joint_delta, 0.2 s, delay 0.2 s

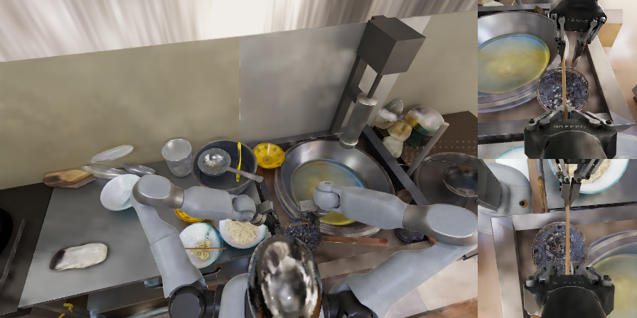R joints -108 -46 65 120 45 -36 -48, 380 -214 198, 9 2 -100, 98 17 10, 25. L joints 136 58 -83 -117 -97 21 0, 370 -100 182, 12 -63 -77, -98 -18 -1, 6. Camera -118 74 1267, 63 3 -77, 4 -100 -1

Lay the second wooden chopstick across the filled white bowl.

R641560401496443585404538 L431345607432623483612494
